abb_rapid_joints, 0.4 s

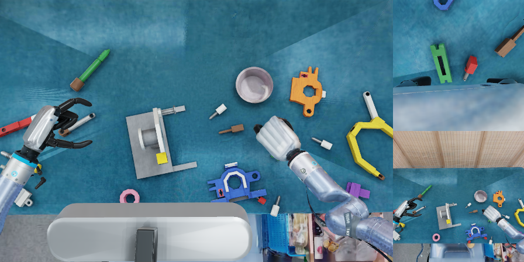R joints 30 -69 19 -96 -88 30 -48, 396 -246 100, 8 -8 -99, 59 80 -2, 81, tips -22 77 135, -34 141 146, -35 76 91, -47 74 74, -61 70 60. L joints -29 -63 -6 -91 93 68 -53, 395 223 270, 4 -98 -17, 96 0 27, 78, tips 14 80 136, 30 141 150, 31 83 91, 43 84 73, 56 79 58. Camera 235 -33 1152, 16 0 -99, 1 -100 0
T_ROB_R: MoveAbsJ [29.8,-68.7,19.0,-95.7,-87.8,30.4,-47.5], vmax, fine, tool0;
T_ROB_R: g_MoveTo 81.4;
T_ROB_R: Set_thumb [-22.1,77.3,134.6];
T_ROB_R: Set_index [-33.6,141.3,145.9];
T_ROB_R: Set_middle [-34.7,76.3,90.9];
T_ROB_R: Set_ring [-47.1,74.2,74.3];
T_ROB_R: Set_little [-60.6,69.5,60.0];
T_ROB_L: MoveAbsJ [-28.7,-63.1,-5.6,-91.2,92.8,68.0,-52.8], vmax, fine, tool0;
T_ROB_L: g_MoveTo 77.8;
T_ROB_L: Set_thumb [13.9,79.8,136.4];
T_ROB_L: Set_index [29.6,141.5,150.1];
T_ROB_L: Set_middle [30.6,83.4,90.8];
T_ROB_L: Set_ring [42.9,84.4,72.6];
T_ROB_L: Set_little [56.4,78.9,58.2];

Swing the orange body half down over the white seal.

T_ROB_R: MoveAbsJ [33.0,-83.0,24.7,-85.3,-43.0,43.9,-79.8], vmax, fine, tool0;
T_ROB_R: g_MoveTo 87.2;
T_ROB_R: Set_thumb [-22.1,77.5,134.4];
T_ROB_R: Set_index [-33.6,141.0,145.9];
T_ROB_L: g_MoveTo 83.5;
T_ROB_L: Set_index [29.6,141.2,150.1];
